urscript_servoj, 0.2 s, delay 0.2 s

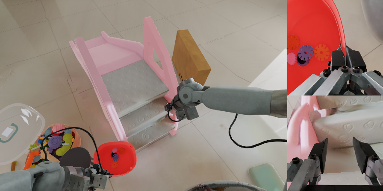R joints 62 63 -107 95 -31 29 -28, 574 -99 457, 35 13 -93, -33 94 1, 37. L joints 68 44 -2 -138 -35 -13 14, 251 203 451, 16 -49 -86, -93 22 -30, 4. Camera 116 68 1222, 59 -3 -81, -5 -100 0
servoj([1.0788, 1.1036, -1.8735, 1.6599, -0.5409, 0.5013, -0.4964]) # right
rq_move(152) # right
servoj([1.1933, 0.7610, -0.0379, -2.4077, -0.6067, -0.2296, 0.2444]) # left
rq_move(243) # left

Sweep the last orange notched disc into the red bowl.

servoj([1.1072, 1.1179, -1.9062, 1.6661, -0.5252, 0.4951, -0.4742]) # right
rq_move(150) # right
servoj([1.0474, 0.8516, 0.1852, -2.3671, -0.5819, -0.3944, 0.2562]) # left
rq_move(255) # left
